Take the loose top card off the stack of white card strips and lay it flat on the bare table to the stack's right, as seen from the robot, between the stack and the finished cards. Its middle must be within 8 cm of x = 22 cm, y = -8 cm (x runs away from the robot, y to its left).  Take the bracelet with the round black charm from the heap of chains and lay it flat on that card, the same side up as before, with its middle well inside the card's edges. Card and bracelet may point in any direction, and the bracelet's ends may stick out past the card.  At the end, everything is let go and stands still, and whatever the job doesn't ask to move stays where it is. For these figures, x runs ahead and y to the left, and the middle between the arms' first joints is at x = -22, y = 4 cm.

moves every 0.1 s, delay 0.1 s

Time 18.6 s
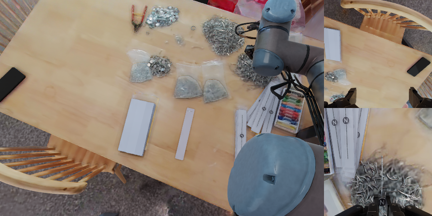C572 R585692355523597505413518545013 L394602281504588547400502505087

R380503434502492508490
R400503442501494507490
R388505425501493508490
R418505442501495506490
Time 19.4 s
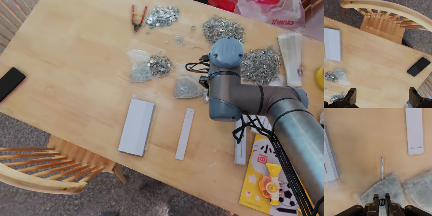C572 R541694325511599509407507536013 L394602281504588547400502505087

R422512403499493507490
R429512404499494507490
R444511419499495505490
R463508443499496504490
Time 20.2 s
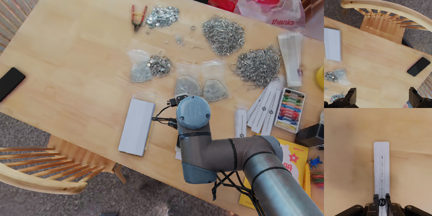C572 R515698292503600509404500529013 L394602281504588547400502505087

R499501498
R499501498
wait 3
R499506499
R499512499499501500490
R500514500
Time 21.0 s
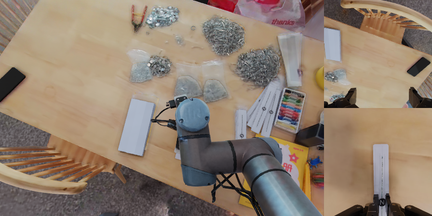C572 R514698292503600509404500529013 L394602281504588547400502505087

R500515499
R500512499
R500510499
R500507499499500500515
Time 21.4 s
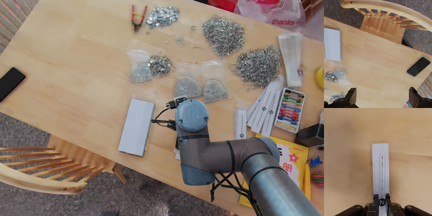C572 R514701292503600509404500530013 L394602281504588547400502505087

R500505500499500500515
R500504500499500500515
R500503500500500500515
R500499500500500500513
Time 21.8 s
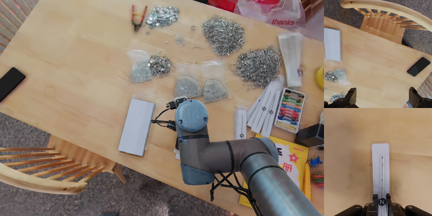C572 R514702291503600508404500530028 L394602281504588547400502505087

R500495500
R500490500500500500516
R500485500500500500516
R500481500500500500540
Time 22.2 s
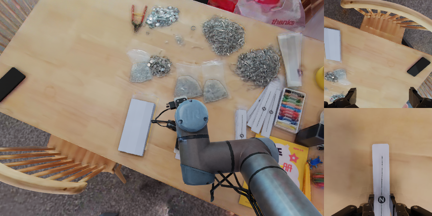C572 R514701291503600508404500530028 L394602281504588547400502505087

R500479500500500500540
R500477500500500500540
R500476501500500500540
R500477501500500500534
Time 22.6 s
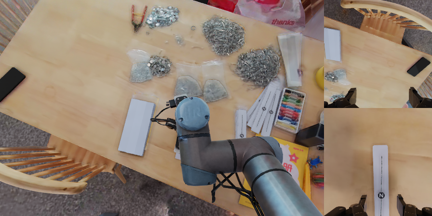C572 R514696291503600508404500530067 L394602281504588547400502505087

R500477501500500500520
R500476501500500500514
R500478500500500500507
R500483500
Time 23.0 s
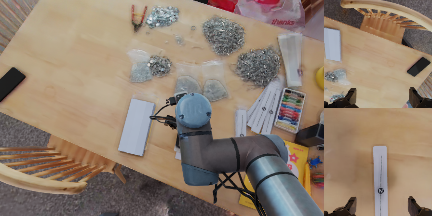C572 R514691291503600508404500530086 L394602281504588547400502505087

R500489500
R500494500
R500497501
hold
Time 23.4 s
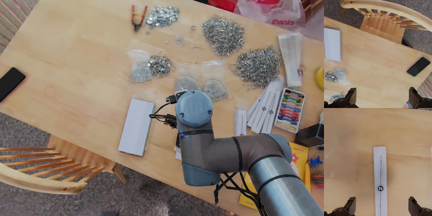C572 R514688291503600508404500530087 L394602281504588547400502505087

hold
hold
hold
hold
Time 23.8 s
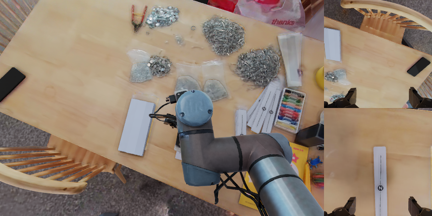C572 R514687291503600508404500530087 L394602281504588547400502505087

hold
hold
hold
hold
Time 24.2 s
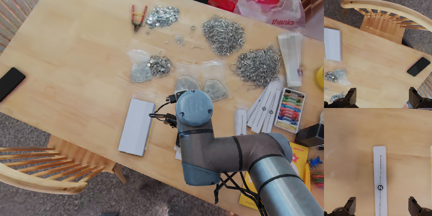C572 R514687292503600508404500530087 L394602281504588547400502505087

hold
hold
hold
hold
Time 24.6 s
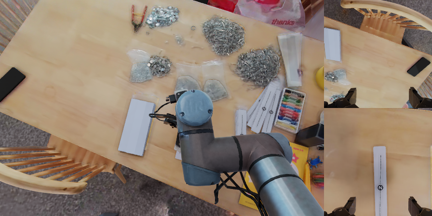C572 R514687292503600508404500530087 L394602281504588547400502505087

done
